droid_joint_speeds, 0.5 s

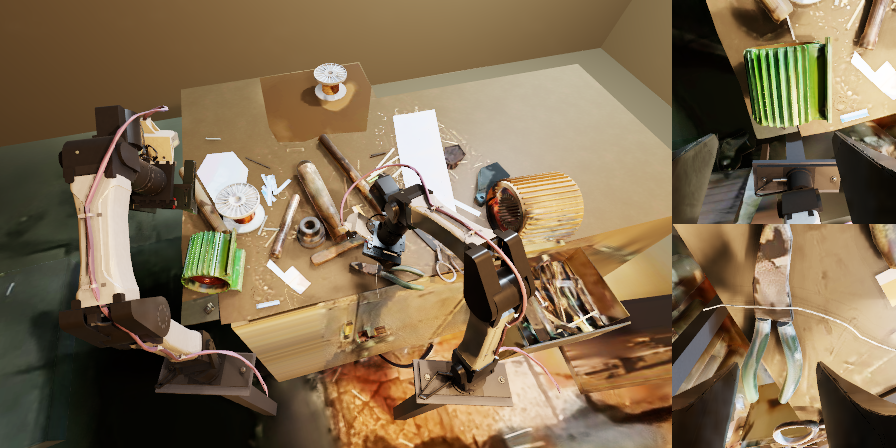R joints 30 105 80 -59 -14 -51, 286 -130 231, -3 27 -96, 99 -14 -7, 58. L joints 12 86 111 -88 6 10, 275 358 455, 45 0 -89, 1 -100 1, 87. Camera -149 -11 1064, 54 2 -84, 4 -100 0

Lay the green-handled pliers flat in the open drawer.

[0.00, 0.00, 0.00, 0.00, 0.00, 0.00, 0.33, 0.00, 0.00, 0.00, 0.00, 0.00, 0.00, 0.00]
